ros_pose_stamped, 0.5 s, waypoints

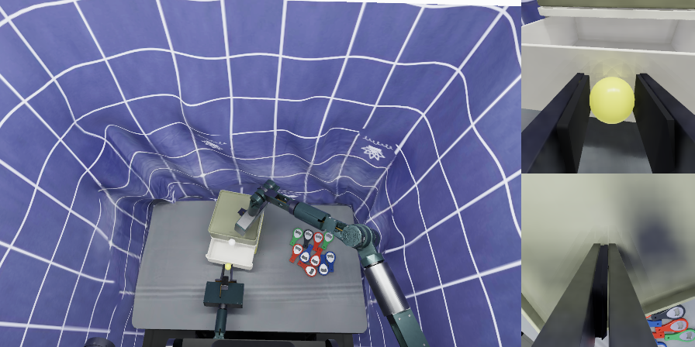R 504 38 222, 7 11 -99, 81 -58 -1, 0. L 345 123 108, 97 -3 -24, -3 -100 -1, 26. Camera 74 -3 1414, 49 0 -87, 2 -100 1
right_pose: {position: {x: 0.5043, y: 0.0378, z: 0.2220}, orientation: {x: -0.888, y: -0.454, z: -0.056, w: 0.036}}
right_gripper: {position: 0.0000}
left_pose: {position: {x: 0.3451, y: 0.1228, z: 0.1084}, orientation: {x: 0.788, y: -0.014, z: 0.616, w: 0.006}}
left_gripper: {position: 0.0258}

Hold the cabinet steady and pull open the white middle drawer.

left_pose: {position: {x: 0.2787, y: 0.1335, z: 0.1066}, orientation: {x: 0.788, y: -0.016, z: 0.615, w: 0.008}}
left_gripper: {position: 0.0000}
